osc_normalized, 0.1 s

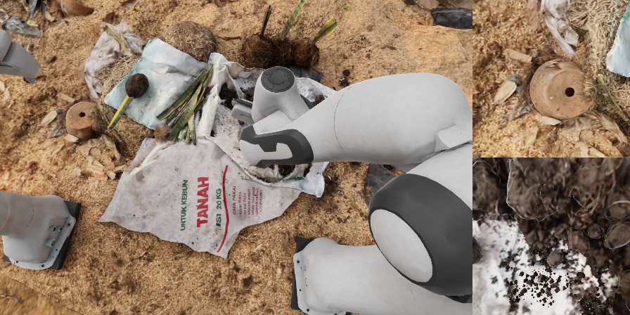R 356 -197 132, 0 0 -100, -24 -97 0, 33. L 325 443 317, -3 0 -100, 2 -100 0, 78. Camera 40 -158 923, 26 4 -96, 15 -99 0

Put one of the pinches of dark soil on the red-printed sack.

[0.025, -0.012, -0.048, 0.000, 0.000, 0.019, 0.12, 0.000, 0.000, 0.000, 0.000, 0.000, 0.000, -1.00]
